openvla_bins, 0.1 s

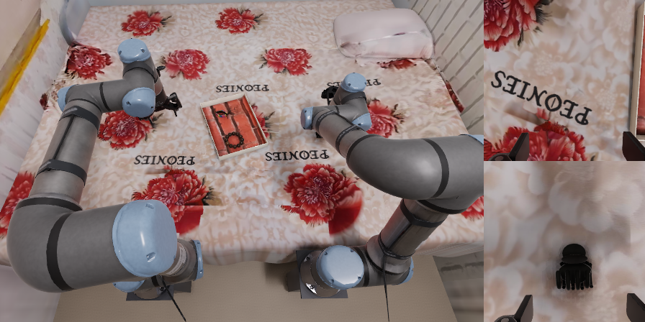R 372 -147 1123, 0 37 93, 100 -9 4, 88. L -286 -156 925, -3 40 91, 92 -34 18, 87. Camera 999, -1 -49 -87

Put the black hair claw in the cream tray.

128 128 131 128 128 129 255 128 128 128 128 128 128 255
